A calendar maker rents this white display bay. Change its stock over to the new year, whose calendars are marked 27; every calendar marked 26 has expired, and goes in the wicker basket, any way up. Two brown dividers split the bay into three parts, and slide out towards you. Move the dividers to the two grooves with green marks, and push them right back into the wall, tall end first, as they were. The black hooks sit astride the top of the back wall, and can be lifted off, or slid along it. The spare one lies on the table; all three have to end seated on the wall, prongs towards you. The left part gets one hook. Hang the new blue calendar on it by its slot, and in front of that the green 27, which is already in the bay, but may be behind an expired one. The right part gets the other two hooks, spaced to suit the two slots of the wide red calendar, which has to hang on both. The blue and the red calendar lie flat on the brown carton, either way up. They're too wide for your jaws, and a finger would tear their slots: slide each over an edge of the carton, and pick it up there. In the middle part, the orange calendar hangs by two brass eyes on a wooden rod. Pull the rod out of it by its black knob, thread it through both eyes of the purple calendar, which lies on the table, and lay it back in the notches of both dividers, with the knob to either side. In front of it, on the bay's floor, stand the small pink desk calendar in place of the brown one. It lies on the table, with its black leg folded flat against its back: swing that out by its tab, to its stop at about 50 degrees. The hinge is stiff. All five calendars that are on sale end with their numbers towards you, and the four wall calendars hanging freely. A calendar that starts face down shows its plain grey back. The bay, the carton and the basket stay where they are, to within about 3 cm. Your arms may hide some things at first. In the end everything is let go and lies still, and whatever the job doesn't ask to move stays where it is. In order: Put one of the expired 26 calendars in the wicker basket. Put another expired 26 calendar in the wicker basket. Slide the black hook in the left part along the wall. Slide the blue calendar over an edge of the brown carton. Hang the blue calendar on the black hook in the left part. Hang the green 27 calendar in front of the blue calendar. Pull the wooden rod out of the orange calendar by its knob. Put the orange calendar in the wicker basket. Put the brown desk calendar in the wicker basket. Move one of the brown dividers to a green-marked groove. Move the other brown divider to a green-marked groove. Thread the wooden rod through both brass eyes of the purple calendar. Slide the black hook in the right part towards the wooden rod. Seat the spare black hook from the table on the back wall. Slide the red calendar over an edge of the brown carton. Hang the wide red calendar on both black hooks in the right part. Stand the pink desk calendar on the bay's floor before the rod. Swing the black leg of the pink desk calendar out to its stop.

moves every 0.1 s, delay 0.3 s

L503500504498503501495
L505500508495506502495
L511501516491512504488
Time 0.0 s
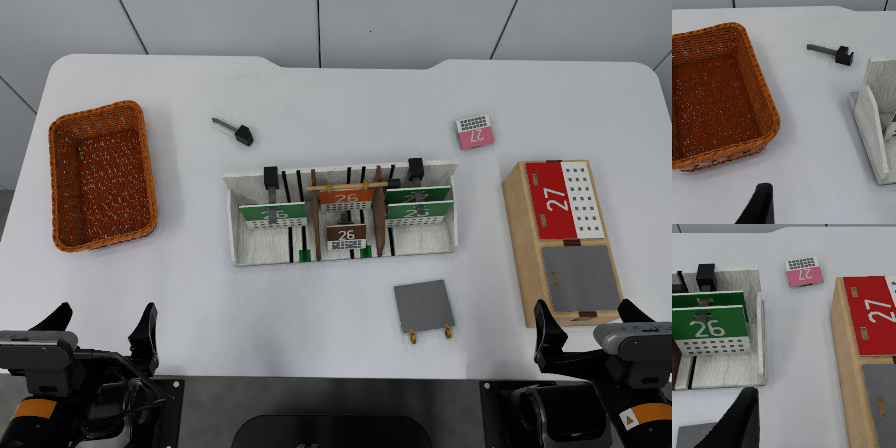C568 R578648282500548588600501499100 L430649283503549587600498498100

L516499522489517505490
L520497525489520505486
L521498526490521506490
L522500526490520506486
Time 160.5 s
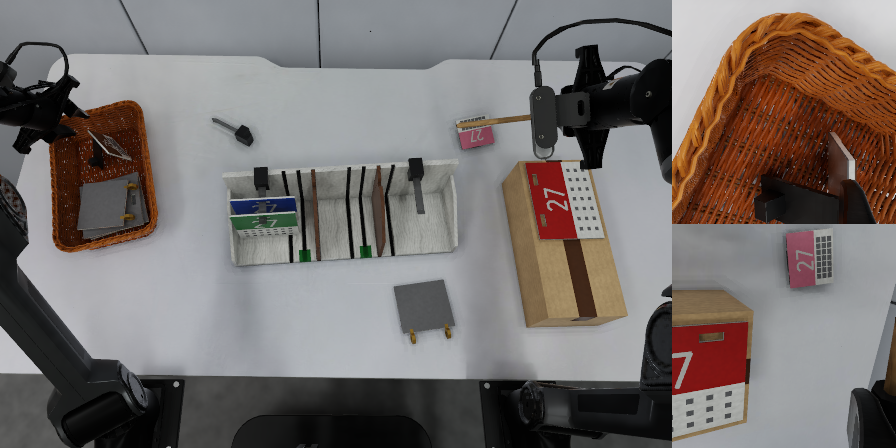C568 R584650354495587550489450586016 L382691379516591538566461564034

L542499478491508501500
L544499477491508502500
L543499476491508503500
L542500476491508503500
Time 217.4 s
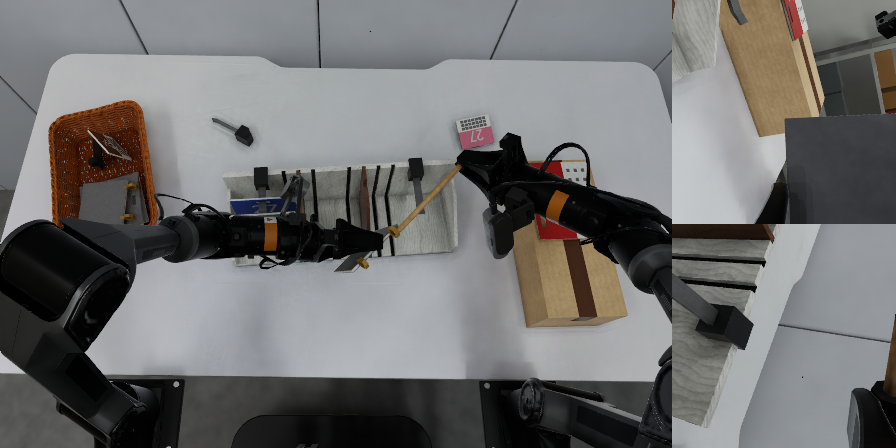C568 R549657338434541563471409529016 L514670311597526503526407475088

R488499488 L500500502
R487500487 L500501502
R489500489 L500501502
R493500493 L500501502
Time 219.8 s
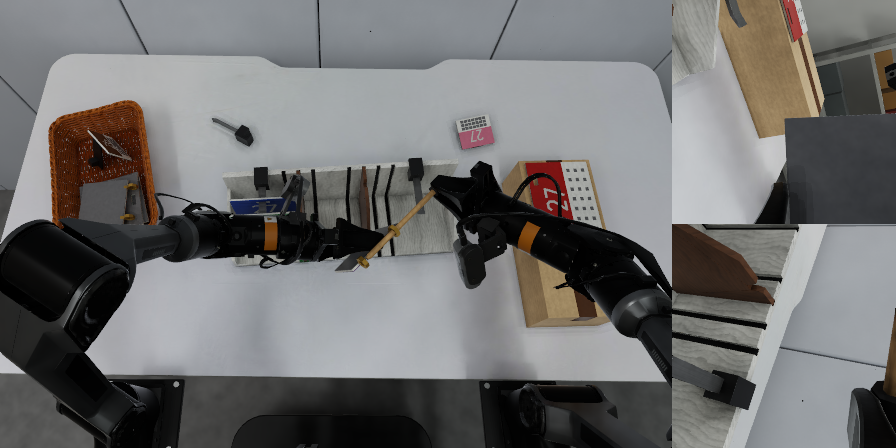C568 R538657328434541563471409529016 L514669311597526503526407475088

R496500496
R494500494
R493500493
R493500492500499501490
R491500490
R488500488
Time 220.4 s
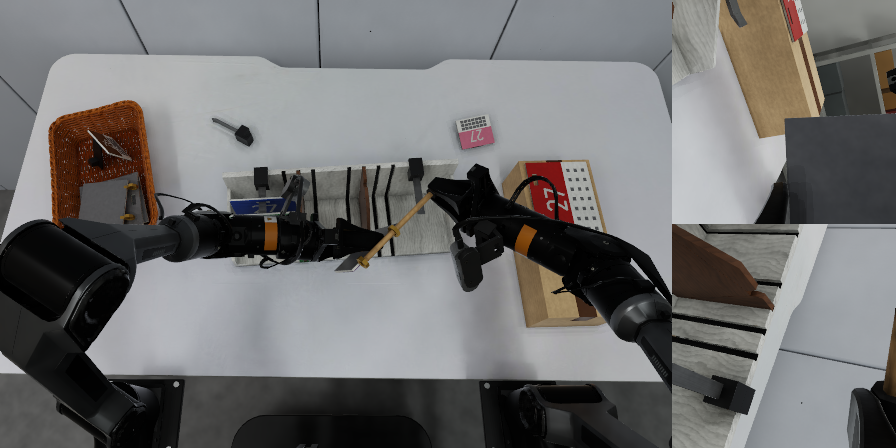C568 R536657327434541563471409529016 L514669311597526503526407475088

R490500491
R492500492
R493499492
R493499492
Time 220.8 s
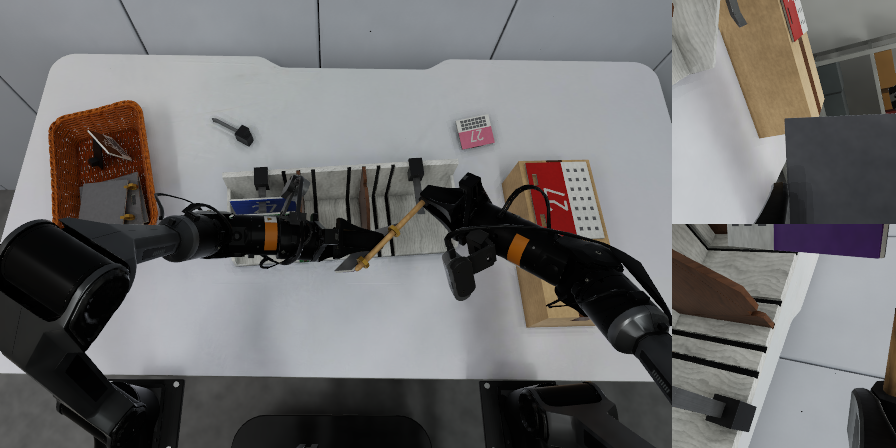C568 R533657323433541562472409529016 L514669311597526503526407475088

R494500493
R495500495
R495500495
R494499494
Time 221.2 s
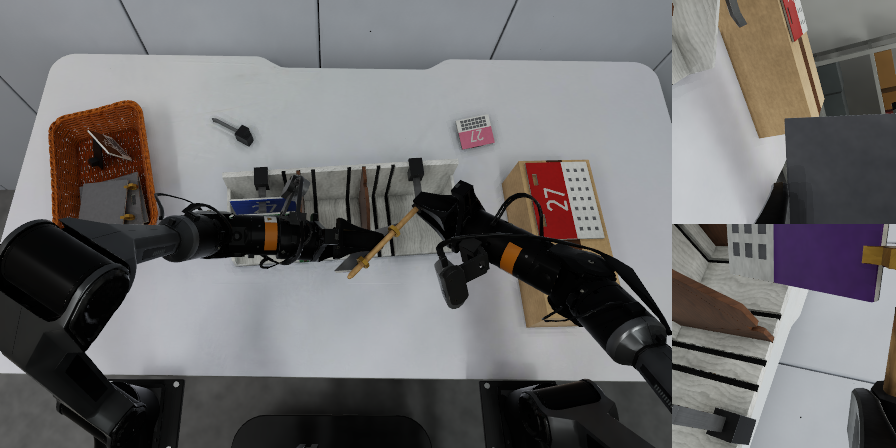C568 R531657321433541562471409529016 L514669311597526503526407475088

R495499495
R497499497
hold
hold
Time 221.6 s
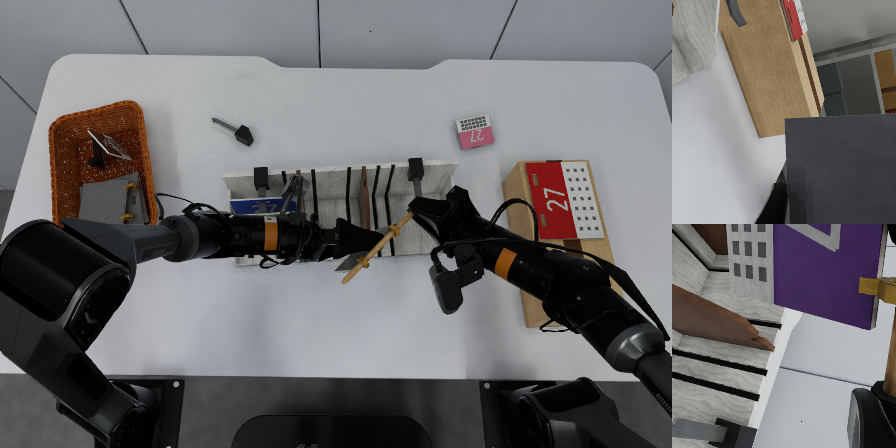C568 R529657319433541562472409529016 L514669311597526503526407475088

hold
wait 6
L500501500500500500514
L499502501500500500507
L499503501500500500507
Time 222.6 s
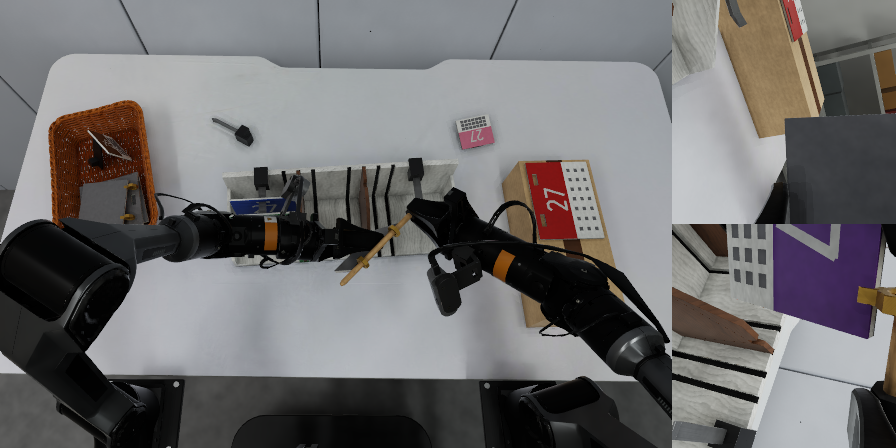C568 R529657319433541562471409529016 L514669311597526503526407475088

hold
hold
hold
hold
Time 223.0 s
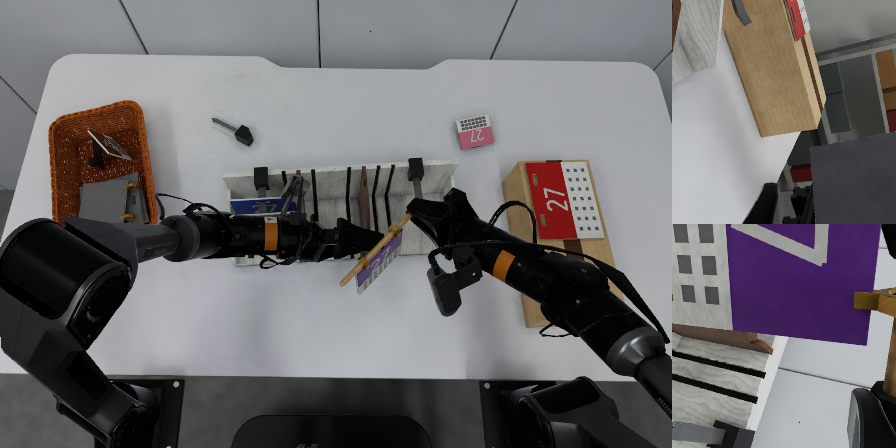C568 R529657319433540562471409529016 L514670311596526503526406476096

hold
L494498499
L489497499
R500506501497503498490 L479495498
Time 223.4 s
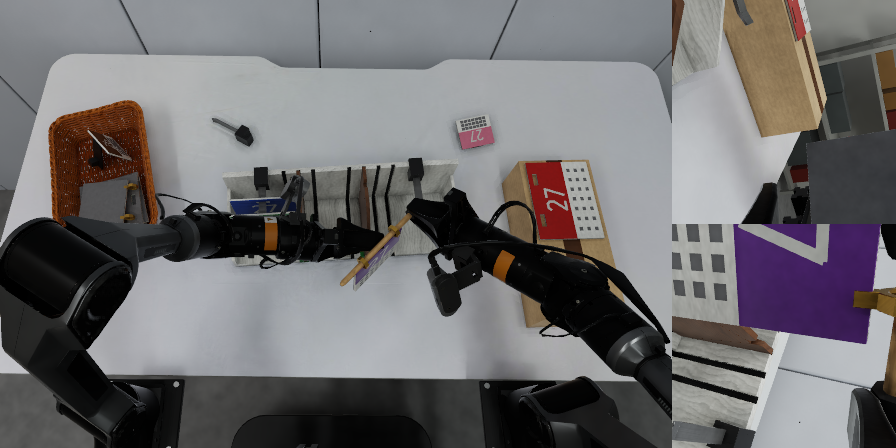C568 R529657319433540562471409529016 L514670311597526503526406476096

R500512501495506497490 L471492494
R502520503491511493490 L465490497499499501500
R504526505488515490490 L463490501498496500500
R507527506486517489490 L463491509496490500500
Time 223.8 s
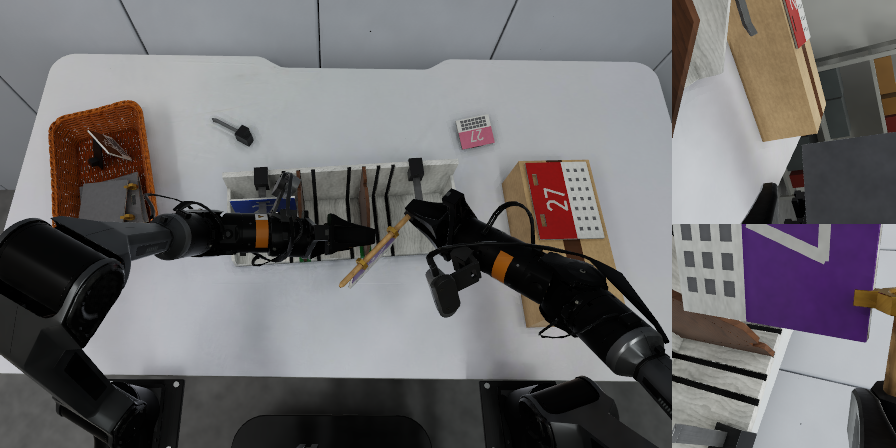C568 R528658318434542562470409530016 L508669313597525505526407475096

R508524507486518490490 L464492515496486499500
R506516506489514493490 L473495512496488499500
R505513505489513493490 L473495514496486499500
R504513504488513493490 L470493518496484498500
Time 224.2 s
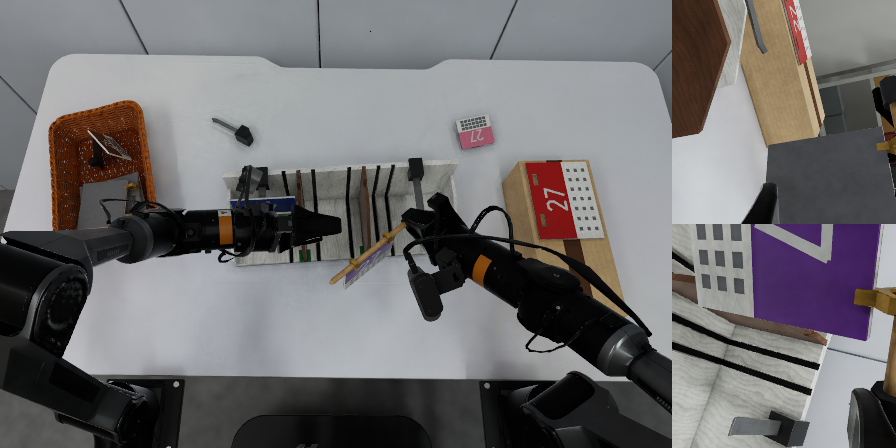C568 R529666319450557565467418547016 L496666317596525515528406480096

R504511503490511493490 L474493516497486498500
R503511501488512493490 L473494518496485498500
R502511500487513493490 L470494520496483497500
R501509500489511494490 L474495517497485498500
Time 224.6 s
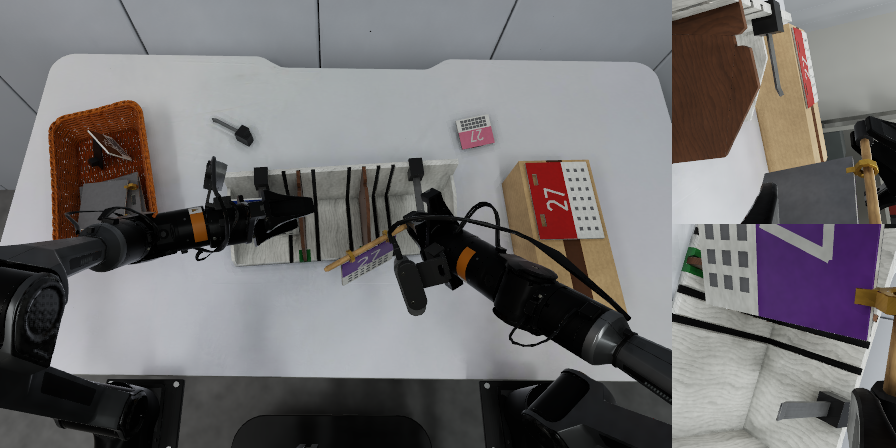C568 R530670319463569563470427562016 L486664323593524529528405487096

R499510498488511494490 L477496514497487498500
R497511498486513494490 L480497512497488499500
R493512497483515494490 L486500508497492500500
R491512495481516495490 L492501503497495500500
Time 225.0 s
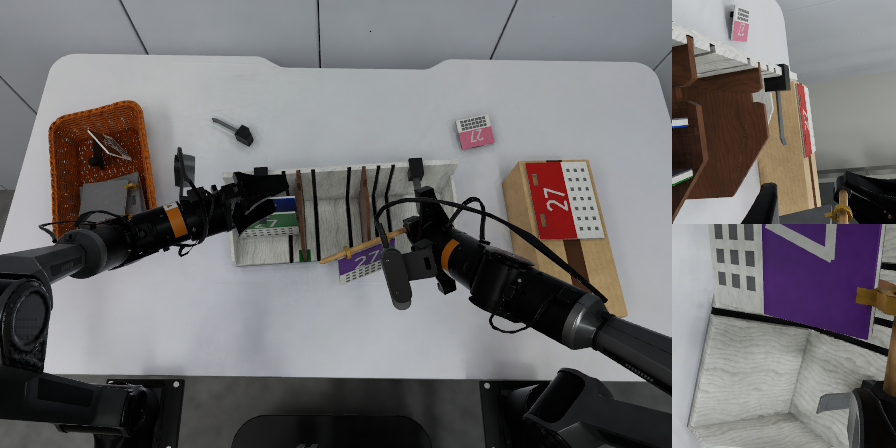C568 R531674318475578557473438574016 L478661329588521543527404494096

R489511495482514495490 L497503500498498501500
R489510496485511496490 L498503499
R490508497488508497490 L498503499
R492506499491506497490 L498503499
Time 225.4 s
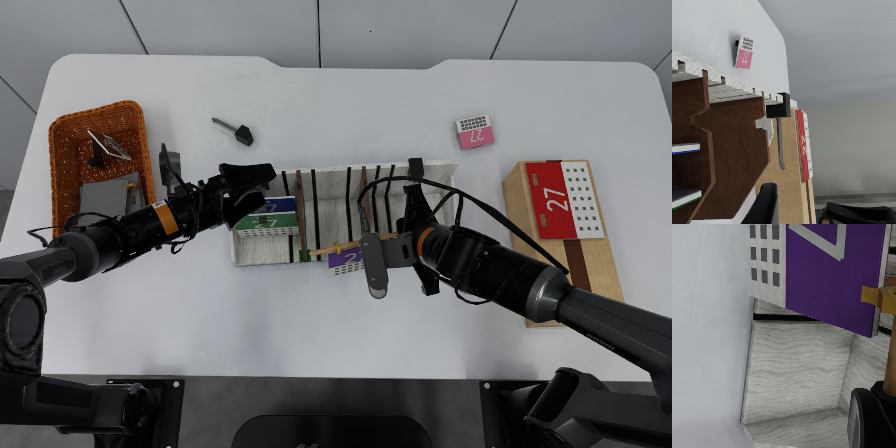C568 R527677317488589543485456588016 L475661332585521548526403496096

R495504499494504498490 L499502499
R495504500495503498490
R494505500495502498490
R493505501494502498490
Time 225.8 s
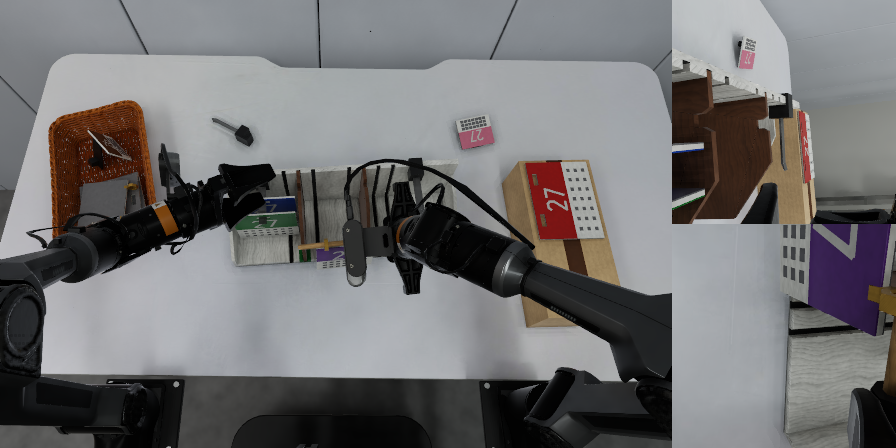C568 R524679316492594533492466594016 L475661331585522548527404497096

R494505501495502498490
R497503501496501498490
R500502501
hold
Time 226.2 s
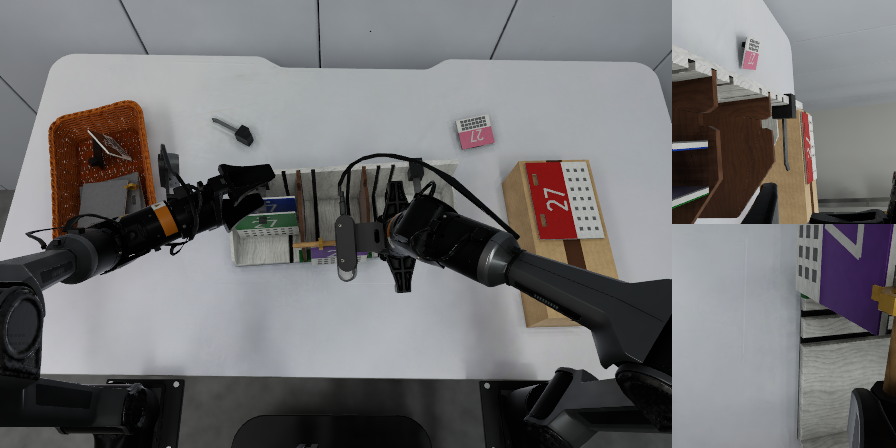C568 R522681316494596528495472596016 L475661331585523548527404498096

R501500502
R501500502
R501500502
hold
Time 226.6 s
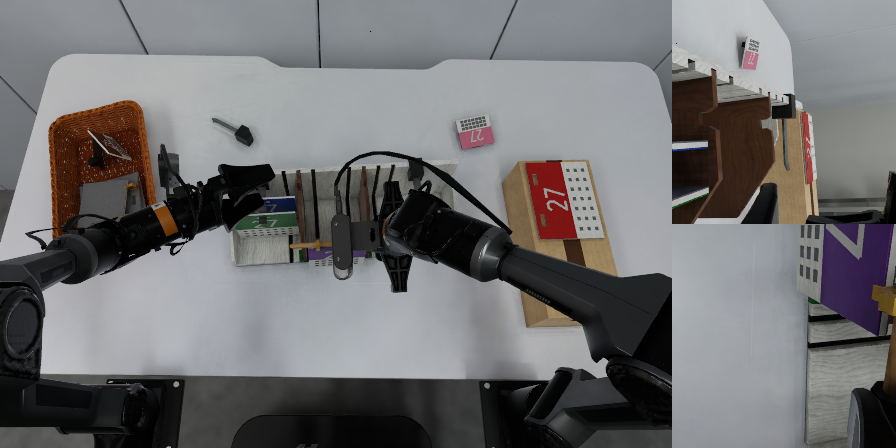C568 R521681316494596527495473596016 L475661331585523548527404498096

hold
hold
hold
hold
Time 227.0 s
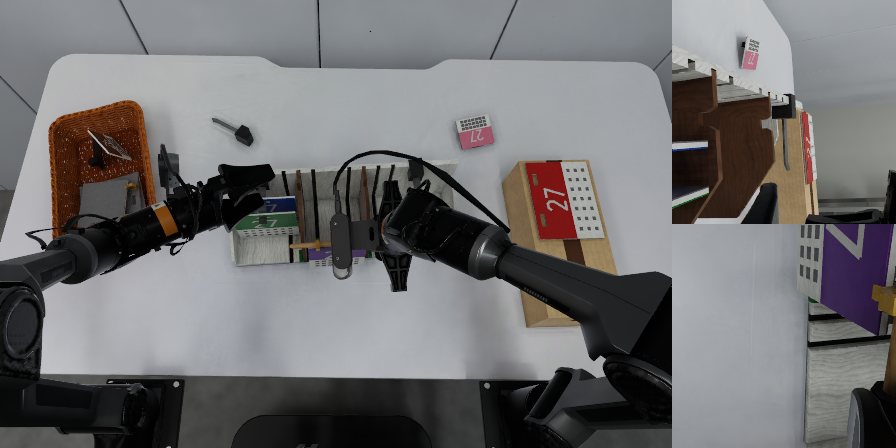C568 R521681316495596526494474596016 L475661331585523548527404498096

R500501505
R500501510
R500501519
R499502526
R498502530
